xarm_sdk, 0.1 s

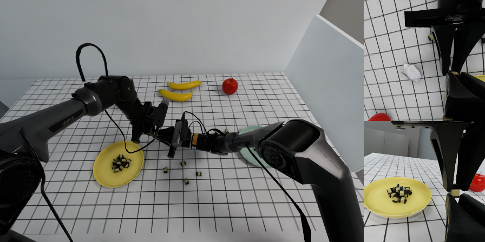R 359 140 92, 19 98 -4, 97 -19 14, 12. L 357 152 117, 10 -21 -97, -97 18 -14, 12. Camera 28 33 583, 63 2 -78, 0 -100 -3
right.set_servo_cartesian([358.7, 139.8, 91.6, 106.1, -81.7, 153.0])
right.set_gripper_position(104)
left.set_servo_cartesian([357.2, 151.8, 116.8, -171.7, -10.5, -102.1])
left.set_gripper_position(104)

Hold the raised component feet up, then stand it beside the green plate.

right.set_servo_cartesian([358.6, 139.6, 91.5, 106.1, -81.7, 153.0])
right.set_gripper_position(0)
left.set_servo_cartesian([357.1, 151.7, 116.8, -171.8, -10.5, -102.0])
left.set_gripper_position(257)
